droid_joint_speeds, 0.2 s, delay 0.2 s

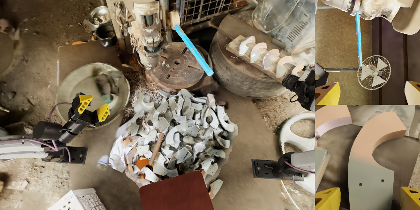R joints -11 91 44 12 8 5, 415 -605 251, 76 -29 -58, -35 -94 0, 55. L joints -71 49 16 60 -18 -102, 142 240 489, 56 -70 43, 3 54 84, 62. Camera -81 0 1021, 39 7 -92, 7 -100 -4

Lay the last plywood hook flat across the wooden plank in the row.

[0.04, -0.40, 0.06, -0.48, 0.03, 0.02, 0.41, 0.00, 0.00, 0.00, 0.00, 0.00, 0.00, 0.35]
